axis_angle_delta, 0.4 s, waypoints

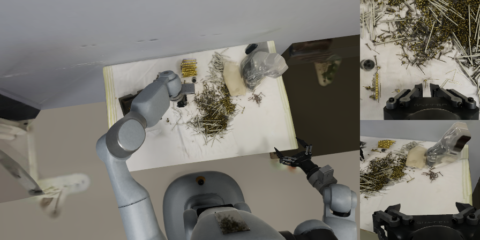R 290 -342 149, 75 22 -62, 28 -96 -1, 102. L 553 46 18, -3 -26 -96, -99 12 0, 15. Camera 276 117 1230, 16 -2 -99, -14 -99 0

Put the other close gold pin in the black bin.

left position: 0.0 -0.3 -0.8; gripper: 1.5
